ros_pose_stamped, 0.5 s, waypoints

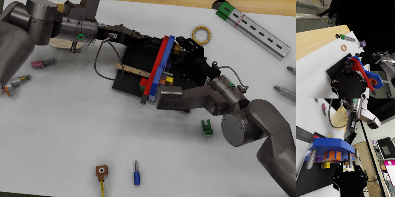R 478 -43 86, 69 56 -47, 64 -15 76, 36. L 495 29 79, 10 -86 -50, -53 -47 71, 0. Camera 149 -7 1087, 20 2 -98, 10 -99 0
right_pose: {position: {x: 0.4778, y: -0.0429, z: 0.0856}, orientation: {x: 0.562, y: 0.646, z: 0.508, w: 0.089}}
right_gripper: {position: 0.0364}
left_pose: {position: {x: 0.4947, y: 0.0287, z: 0.0788}, orientation: {x: 0.840, y: -0.213, z: 0.180, w: 0.466}}
left_gripper: {position: 0.0000}

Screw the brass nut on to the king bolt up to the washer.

right_pose: {position: {x: 0.4754, y: -0.0440, z: 0.0808}, orientation: {x: 0.460, y: 0.643, z: 0.570, w: 0.224}}
left_pose: {position: {x: 0.4948, y: 0.0290, z: 0.0786}, orientation: {x: 0.840, y: -0.214, z: 0.180, w: 0.466}}
